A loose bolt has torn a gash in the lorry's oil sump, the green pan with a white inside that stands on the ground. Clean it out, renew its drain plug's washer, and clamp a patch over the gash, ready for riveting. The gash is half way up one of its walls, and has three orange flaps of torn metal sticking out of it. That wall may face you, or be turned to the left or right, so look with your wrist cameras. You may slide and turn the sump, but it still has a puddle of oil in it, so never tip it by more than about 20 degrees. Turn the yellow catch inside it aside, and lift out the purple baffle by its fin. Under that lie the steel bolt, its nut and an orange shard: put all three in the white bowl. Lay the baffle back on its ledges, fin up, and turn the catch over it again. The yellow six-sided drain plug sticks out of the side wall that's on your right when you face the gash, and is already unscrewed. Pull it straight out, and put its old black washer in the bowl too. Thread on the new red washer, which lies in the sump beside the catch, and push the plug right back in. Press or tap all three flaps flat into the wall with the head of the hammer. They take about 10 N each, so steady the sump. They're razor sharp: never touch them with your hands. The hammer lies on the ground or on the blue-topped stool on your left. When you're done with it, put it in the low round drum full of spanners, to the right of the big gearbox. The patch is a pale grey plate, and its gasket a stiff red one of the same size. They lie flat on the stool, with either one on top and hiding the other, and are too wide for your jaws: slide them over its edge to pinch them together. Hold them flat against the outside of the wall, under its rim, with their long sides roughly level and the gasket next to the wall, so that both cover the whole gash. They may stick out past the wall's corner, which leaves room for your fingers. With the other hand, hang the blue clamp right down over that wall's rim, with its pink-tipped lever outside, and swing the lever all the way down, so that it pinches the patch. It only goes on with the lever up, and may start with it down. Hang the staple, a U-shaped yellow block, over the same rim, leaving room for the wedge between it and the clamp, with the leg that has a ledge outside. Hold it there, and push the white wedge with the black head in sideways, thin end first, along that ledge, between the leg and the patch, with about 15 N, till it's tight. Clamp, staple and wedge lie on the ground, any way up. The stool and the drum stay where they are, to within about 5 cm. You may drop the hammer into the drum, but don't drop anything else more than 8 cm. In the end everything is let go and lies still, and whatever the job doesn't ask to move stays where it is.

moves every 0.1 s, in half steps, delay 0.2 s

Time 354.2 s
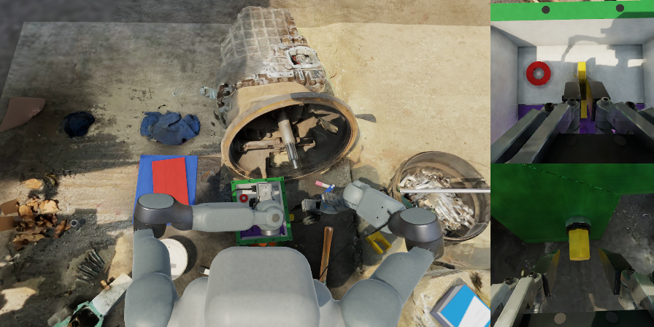C568 R539880346433574493490500599047e609752300 L506862360492589546599504509008e428764315

R491510500 L504500497
R491508500 L504500497
R495504502 L504500497
L504500497
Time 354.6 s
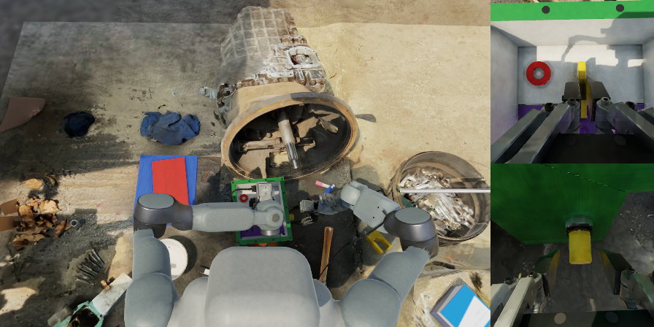C568 R537882346433574493490500599047e607754300 L506862360492589546599504509008e428764315

Re503506493 L504500497
Re503506493 L504500497
L504500497
L504500497
